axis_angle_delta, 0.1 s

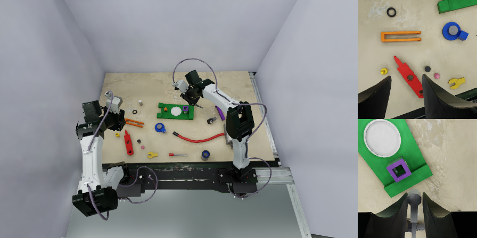R 420 -64 114, 34 33 -88, 85 -52 13, 19. L 238 304 214, 68 -25 -69, -34 -94 0, 45. Camera -163 8 966, 48 0 -88, -1 -100 -1

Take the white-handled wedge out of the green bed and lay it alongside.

right position: -5.0 1.1 1.2; rotation: 0.25 0.22 0.94 18.6; gripper: 0.7
left position: 0.0 0.0 0.0; gripper: 4.5
